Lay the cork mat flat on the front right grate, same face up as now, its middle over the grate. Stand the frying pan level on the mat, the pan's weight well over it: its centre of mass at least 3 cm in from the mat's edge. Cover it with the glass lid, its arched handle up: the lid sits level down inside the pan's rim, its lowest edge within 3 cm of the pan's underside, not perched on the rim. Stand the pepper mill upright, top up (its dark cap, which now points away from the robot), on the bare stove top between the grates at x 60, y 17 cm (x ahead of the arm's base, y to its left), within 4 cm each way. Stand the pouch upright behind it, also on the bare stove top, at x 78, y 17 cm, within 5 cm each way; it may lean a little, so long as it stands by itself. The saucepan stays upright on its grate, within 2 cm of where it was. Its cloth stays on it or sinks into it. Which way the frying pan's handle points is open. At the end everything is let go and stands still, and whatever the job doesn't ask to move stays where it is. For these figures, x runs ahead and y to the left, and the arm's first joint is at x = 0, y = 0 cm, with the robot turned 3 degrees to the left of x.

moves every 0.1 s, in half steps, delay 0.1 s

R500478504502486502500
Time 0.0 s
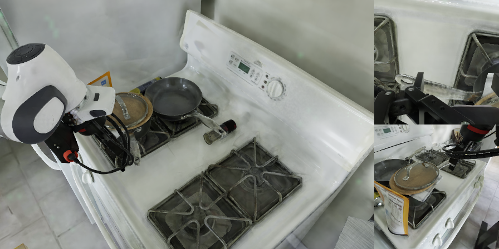C549 R449661363525596514433507573088e380570252

R500456508502470504500
R499440514504458504500
R499430514506452506500
R495434516504448508500
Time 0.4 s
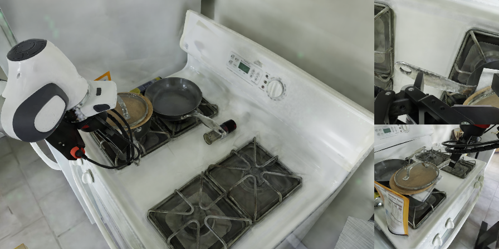C549 R450657365523596518423506564088e381570251

R493440518504448508500
R493448526504446508500
R493456532504446508500
R494464544502446508500
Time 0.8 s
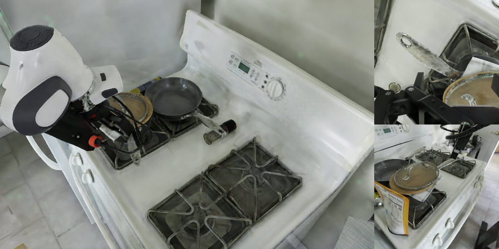C549 R451649368515595526410503543088e383570249

R498470554502446508500
R499476562502446510500
R501480564502446510500
R503484564502446510500
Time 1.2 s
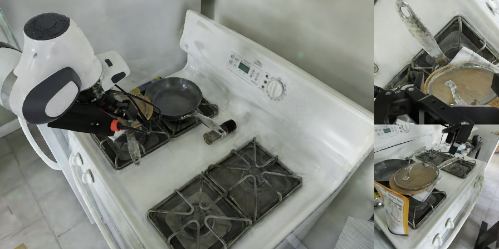C549 R450645373507595530402501521088e387569250

R503484564502446510500
R503482564504444510500
R503480564504444508500
R505480564504446508500
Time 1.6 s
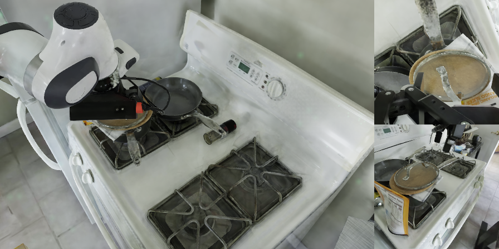C549 R451644382495595531400497492088e394569259

R503480564504446508500
R502484548504460508500
R504484546504462508500
R502484542504464506500
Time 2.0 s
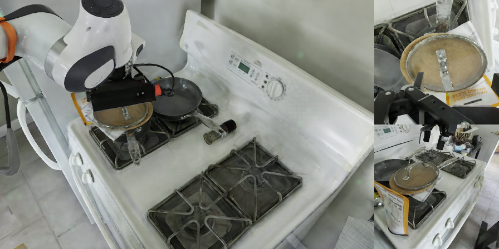C549 R452643389485594530405495470088e400570266

R502482540504466506500
R501482532502474506500
R501484528502478506500
R501484526502478506500
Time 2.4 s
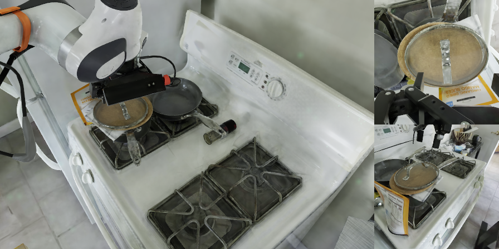C549 R452642393480594529409494458088e403571271

R501484526504476504500
R501484528504476504500
R501484528504476506500
R501486524502480506500
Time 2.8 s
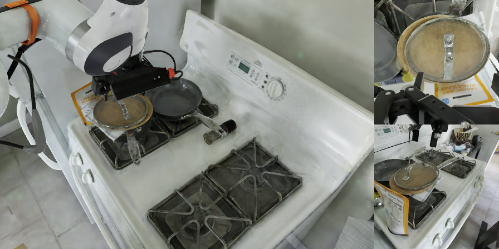C549 R452641396476593527415493449088e406573275

R501488518502486504500
R501488512502492504500
R500488508502494504500
R500486504502494504500
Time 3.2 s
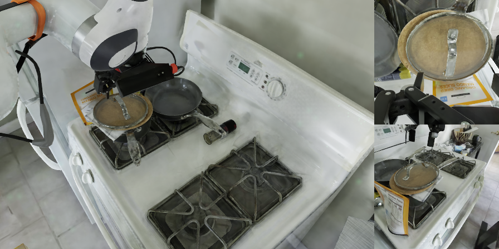C549 R452641398474593526417493445088e408574278

R498486504502494504500
R500488504502496504500
R500488504
R500490504
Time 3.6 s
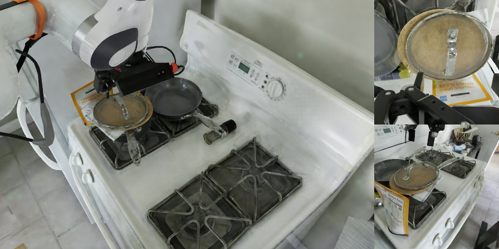C549 R452641398474593526417492444088e408574278

R500490504
R500490504
R500490504
R500488504
R500490502
R500494502
R498496502
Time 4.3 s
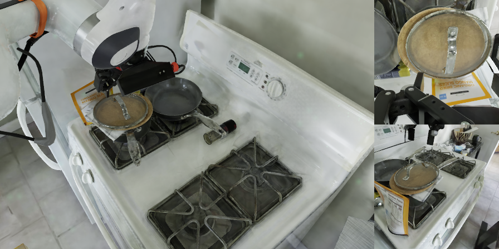C549 R452640398473593526418492444088e408574278

hold
hold
hold
hold
hold
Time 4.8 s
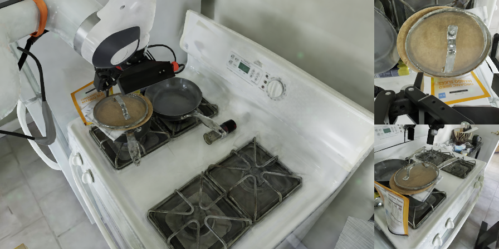C549 R452640399472592526418491443088e408574279

hold
hold
R494528510
R485552517500504500500
R485558519
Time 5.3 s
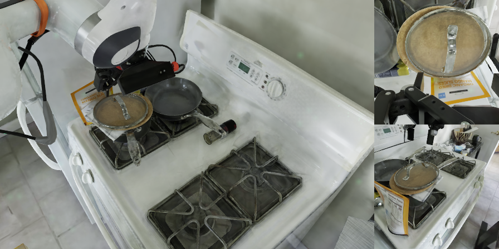C549 R452640399472592526419491443088e408574279

R483562521502506498500
R485558521504508498500
R485550517504508498500
R485542513504508498500
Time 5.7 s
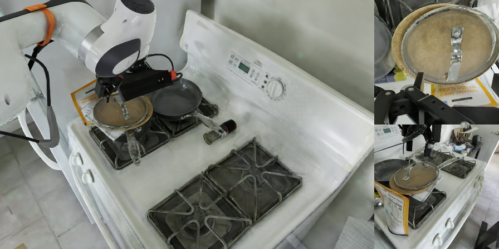C549 R450649402471592525418490443088e409575281

R490532510504508498500
R490526510504508496500
R492524508502506496500
R490524508502506496500
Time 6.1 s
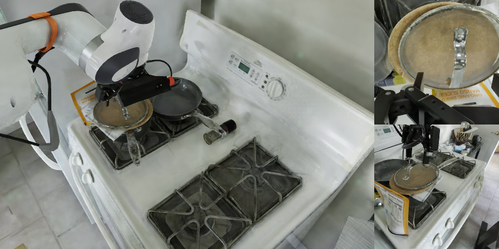C549 R448654403471592526418490444088e409575282

R492524508502506496500
R494520508502506496500
R494518506502506496482
R494516506502506496482
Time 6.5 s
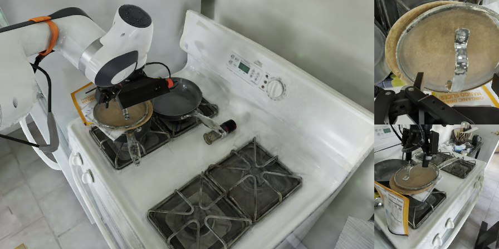C549 R448656404471592526418490444087e409576283

R496514506502506496460
R496510504502506496460
R496508504502506496460
R496506504502506496460
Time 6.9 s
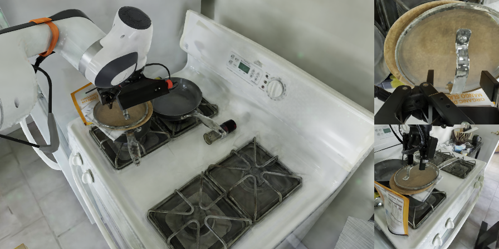C549 R447657404471592526418490444058e409576283

R496506504502506496460
R498506502502506496460
R498506502502506496468
R498506502502506496479
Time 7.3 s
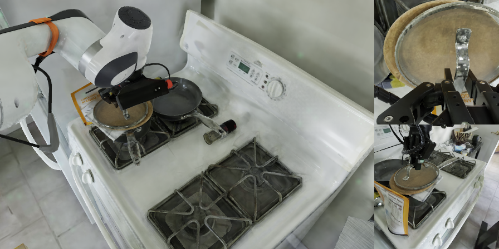C549 R447657404471592526418490444019e409576283

R498506502502506496484
R498506502502506496484
R498506500502506498484
R498506498
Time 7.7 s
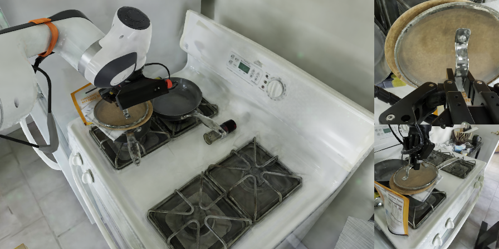C549 R447657405472592527417491445017e409576283

R498506496
R498506496
R498506496
R498506496
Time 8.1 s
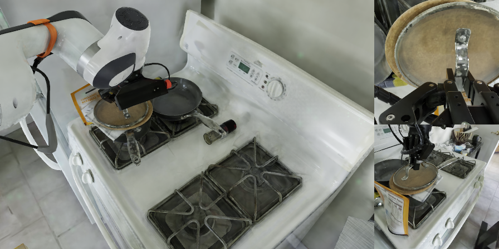C549 R447657405472592527417491445017e409576283

R498506494
R498506496
R498506496
R498506496
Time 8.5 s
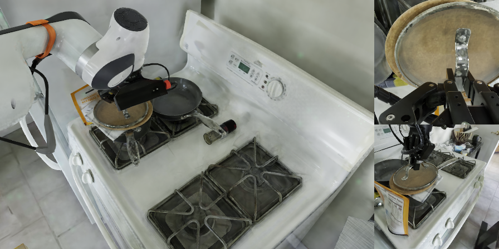C549 R447657405473592528416492446017e409575282

R498506496
R498506496
R498506496
R498506496
R498506496
R498506496
R498506496
R498506496
R500474496
R500442496
R519432513498508500490
R539420530500514498490
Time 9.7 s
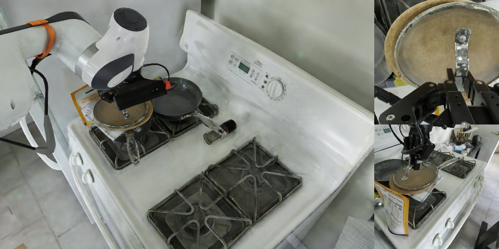C549 R447657405473592528416491447017e409575282

R562430549500520496490
R579448562498524494490
R589468570498526494490
R573478559498520496490
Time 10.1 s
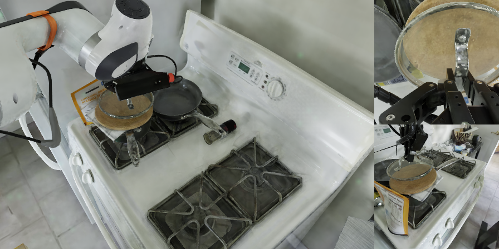C549 R452651409476592532411492455017e410576284

R575480566498520494490
R583478570500524492490
R591474578500528490490
R575472566502520492490
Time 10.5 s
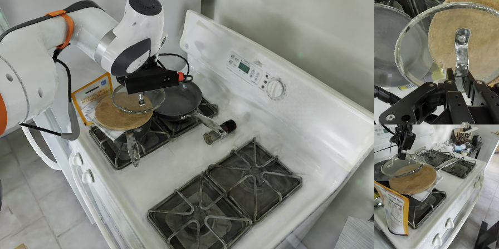C549 R460653416480592533406491466017e414580290

R577476568502520490490
R581478572500522490490
R587480574500524490490
R573478565500520490490
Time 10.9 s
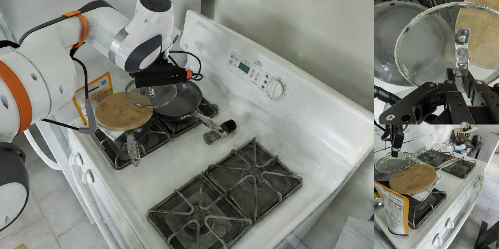C549 R469654423485593535403493478017e419585297

R567482561500516490490
R560482555500514490490
R554480549500512490490
R548478542500510490490
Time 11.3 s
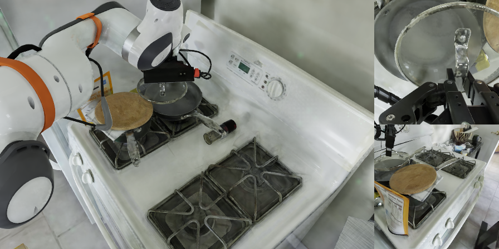C549 R479656430490593536401494488017e423592304

R540476536500508492490
R535474532498506492490
R531472527498506492490
R529474523496504492490
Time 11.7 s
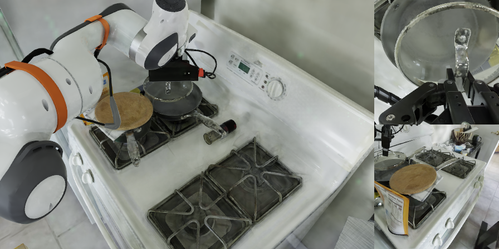C549 R483658434492592538400494493017e426597307

R527474519496504492490
R525474519496504492490
R521472515496502492490
R516472511496502492490
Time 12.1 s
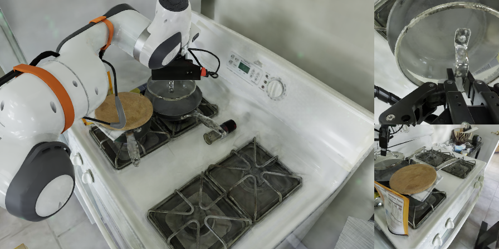C549 R486658437493592538400495496017e427600309

R512470507496500492490
R508468504496500492490
R508468502496500492490
R508468502496500492490
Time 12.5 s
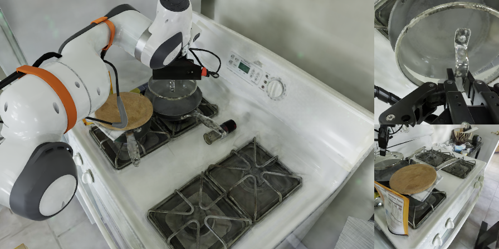C549 R486659437494592539400495496017e428601310

R508468502496498492490
R508468502496498492490
R510468502496498492490
R508468502496498492490
R508470502496498492490
R508470502496498492490
R508470502496498492490
R508470502496498492490
R508470502496498492490
R508470504496500494490
R506472506
R506478506
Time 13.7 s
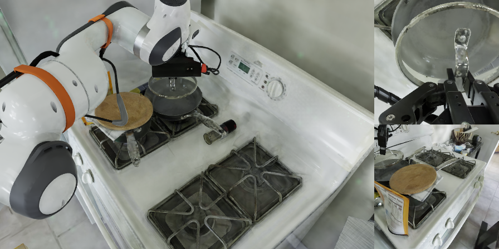C549 R487657437495593536400497496017e427602311

R508484504
R508488504
R506488502
R506486502
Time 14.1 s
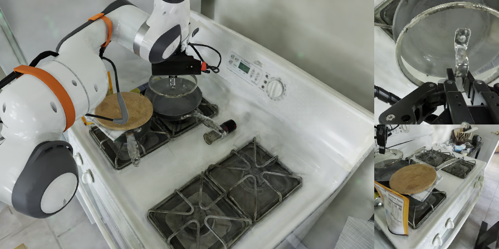C549 R487656437496593536400497496017e427603312

R504484502
R504484502
R504484502
R504484502
R504484502
R504486502
R504516502506500496490
R504546502510500496490
R504548502510500494490
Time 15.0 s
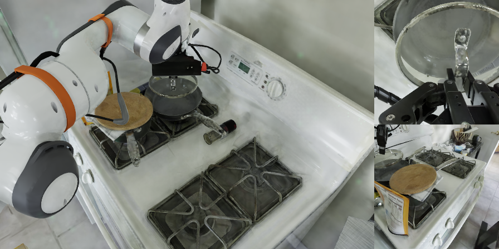C549 R487658438496593536400498497017e427603312

R496556496510498496490
R488548491510496496490
R484532491510496496490
R483522487508494498490
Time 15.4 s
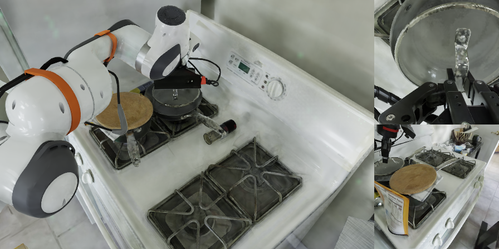C549 R489670438499593538400499498017e427603312

R483514485508494498490
R485508487508494498490
R487502487508496500490
R488498489508496500490
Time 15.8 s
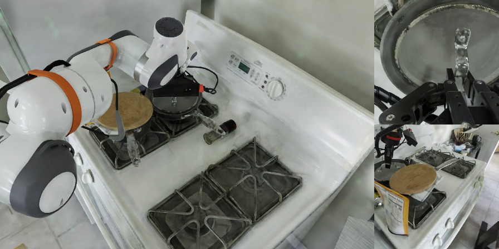C549 R487676438499593538400500498017e427602311

R490496492508496500490
R490494494510496500490
R492496496510496500490
R492500496508494500490
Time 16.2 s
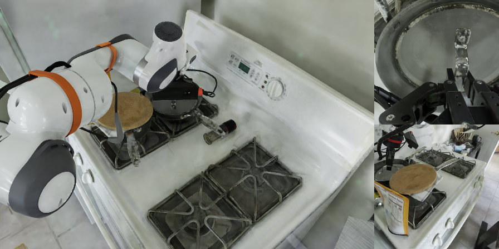C549 R487678437499593538400500498017e426602311

R492504496508494500490
R492502496508494500526
R492502496508494500526
R492502496508496500526
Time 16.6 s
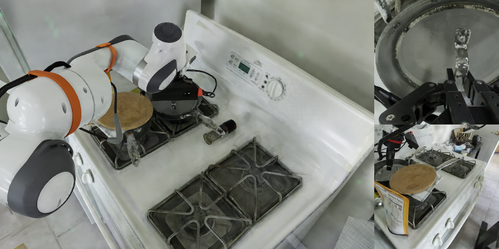C549 R487678437499592538400500498021e426601311

R492500496506496500516
R494498494506496502507
R494496494506496502500
R494496496506496502500
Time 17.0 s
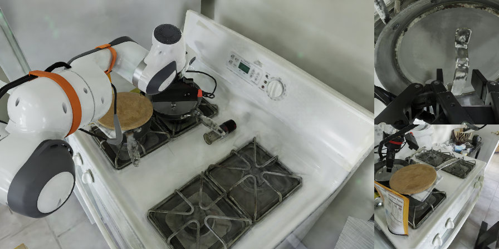C549 R487679437500592539400500498043e426601311

R494496496506496502500
R494496496506496502500
R494496496506496502500
R494496496506496502500
R494496494506496500500
R494496492
R494496494
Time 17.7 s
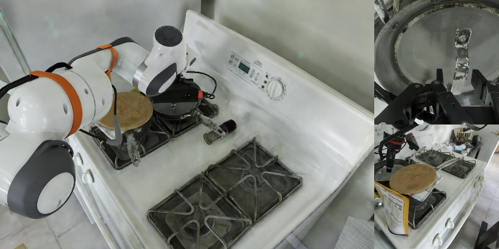C549 R487679437499592540400500497043e426601310

R494494496
R496496496
R498496496
R498498498
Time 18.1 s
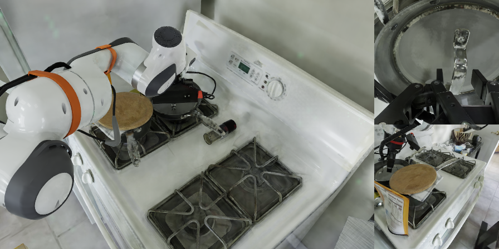C549 R486679437499591541400500497043e426600310

R498498498
R498498498
R498498498
R498496498
R498496498
R498496498
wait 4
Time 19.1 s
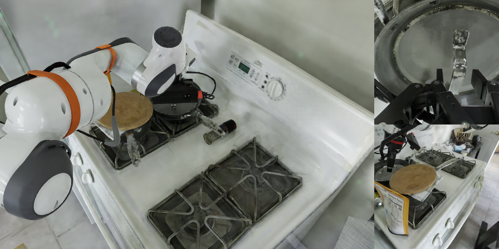C549 R486679437499591541400500496043e426599309

R499454488500500506500
R501410478501502514500
R498392466501504522500
R498392460499504530500
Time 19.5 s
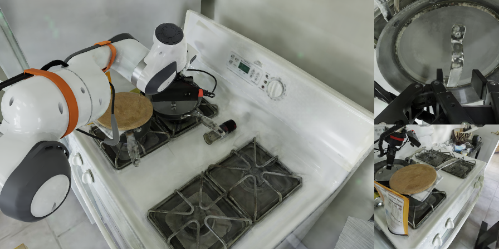C549 R486673435496590543400497497043e426598307

R492416450498504538500
R491442444500506546500
R489466439500506550500
R489480437500506552500
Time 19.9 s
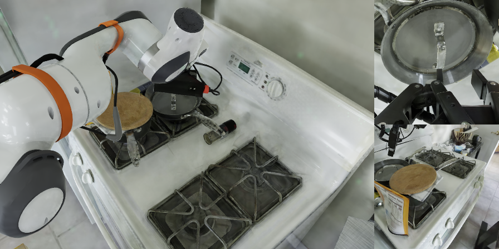C549 R485659429483588544402481500043e428593302

R487484437500506554500
R485486437500506554500
R483484435500506554500
R483484435500508554500
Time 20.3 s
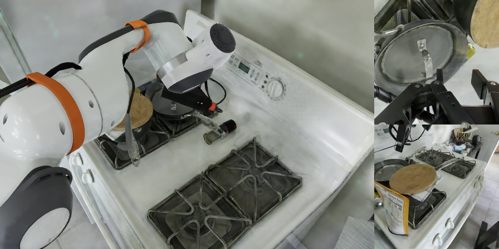C549 R484656418460578547412452504043e433593296

R481484435500508554500
R481482433500508554500
R479482433498508554500
R481480431498508554500
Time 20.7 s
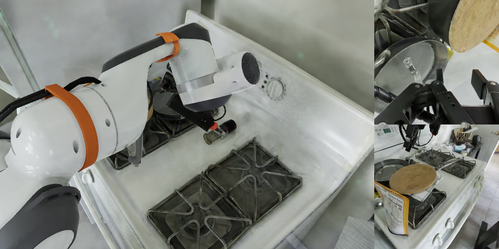C549 R482654409442563551428431505043e438592291

R479480429497508556500
R479482429495508556500
R475494433495508558500
R473506439495508558500
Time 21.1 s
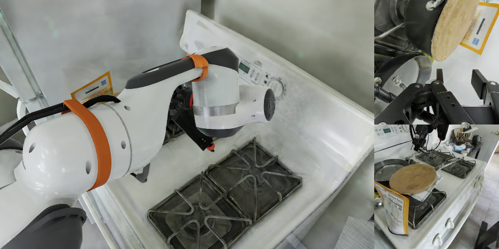C549 R480651400430545555449414505043e441592286

R468528452495508558500
R466542464494508554500
R471540477494504544500
R477538485494502536500
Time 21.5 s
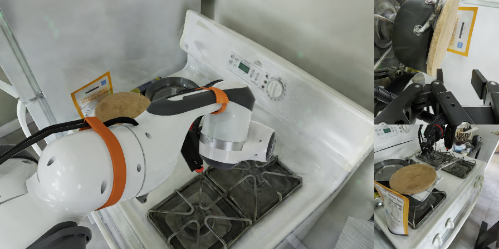C549 R476656393424526559473404506043e444592283

R482530489497500530500
R486524491497500526500
R490520492497498522500
R494516492497498520500
